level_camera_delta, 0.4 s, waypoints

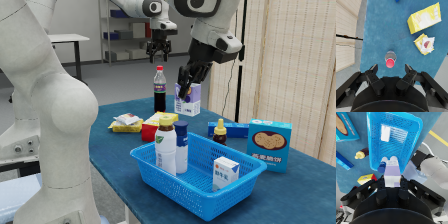R 57 243 888, -27 94 20, -59 0 -81, 37. L -42 288 1599, 0 100 -1, -70 -1 -72, 85. Camera 552, 0 33 95, 100 -1 0

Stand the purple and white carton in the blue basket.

R498553471500495500463 L500500500
